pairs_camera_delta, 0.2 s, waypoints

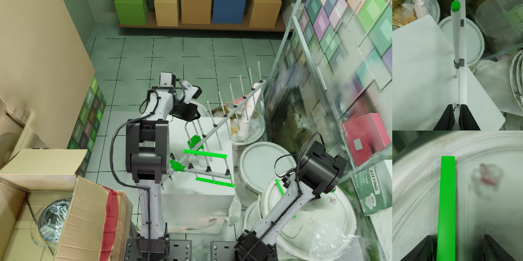R 492 257 996, 72 37 59, 4 83 -56, 40. L 3 -59 941, 62 19 77, 71 28 -64, 7. Camera 1839, 1 -54 -84

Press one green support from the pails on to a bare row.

R: position x=+1 y=-2 z=+1 rotation rx=+0.2 ry=+0.2 rz=+0.0 grip=-1 | L: grip=-7
